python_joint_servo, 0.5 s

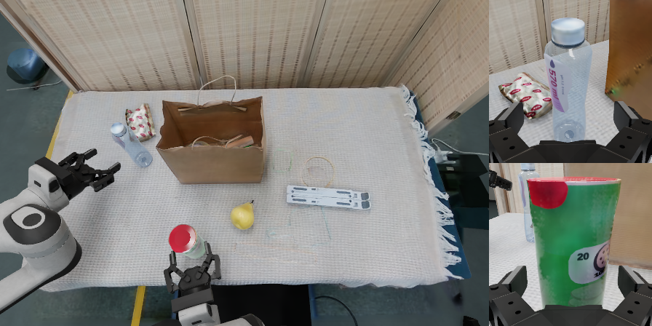R joints 61 15 11 -154 -124 105 124, 310 138 124, 93 31 -20, 31 -95 0, 85. L joints 112 67 -80 -147 -15 185 52, 548 407 179, 81 -41 -43, -45 -89 0, 85. Camera 233 -19 903, 40 2 -91, 5 -100 0
right.servo_j([1.068, 0.262, 0.190, -2.695, -2.172, 1.836, 2.167])
right.gripper.move(0.085)
left.servo_j([1.949, 1.169, -1.401, -2.573, -0.263, 3.234, 0.914])
left.gripper.move(0.085)

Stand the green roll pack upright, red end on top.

right.servo_j([1.130, 0.165, 0.271, -2.790, -2.026, 1.810, 2.159])
